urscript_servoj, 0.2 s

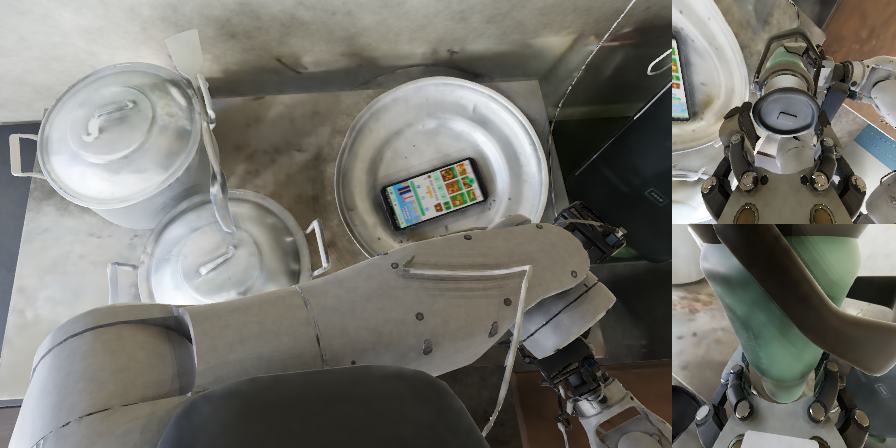R joints -151 -66 132 -133 -73 -29 -21, 278 -331 113, 90 42 -11, 44 -84 33, 90. L joints 121 111 -161 -72 -72 15 -51, 259 -274 247, 4 -38 -92, -84 -52 17, 80. Camera 190 -16 837, 32 -2 -95, -7 -100 0
servoj([-2.6287, -1.1524, 2.3087, -2.3135, -1.2711, -0.5090, -0.3610]) # right
rq_move(65) # right
servoj([2.1193, 1.9407, -2.8123, -1.2562, -1.2618, 0.2604, -0.8968]) # left
rq_move(86) # left

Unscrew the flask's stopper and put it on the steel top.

servoj([-2.5709, -1.1366, 2.2733, -2.2645, -1.1659, -0.5011, -0.3234]) # right
rq_move(152) # right
servoj([2.0979, 1.8866, -2.8078, -1.3349, -1.1538, 0.0943, -0.9034]) # left
rq_move(170) # left
